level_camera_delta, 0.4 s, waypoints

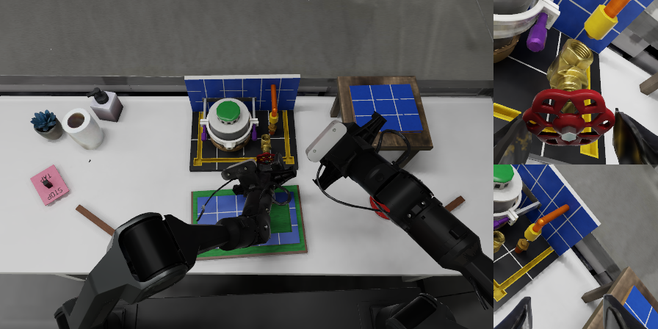R 159 579 325, -26 56 79, 63 -52 58, 42. L 50 771 361, 19 42 89, 84 -54 8, 53. Camera 849, 0 91 42, 100 0 0

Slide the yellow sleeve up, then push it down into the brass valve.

R503509505498500495501 L507476507514504504459
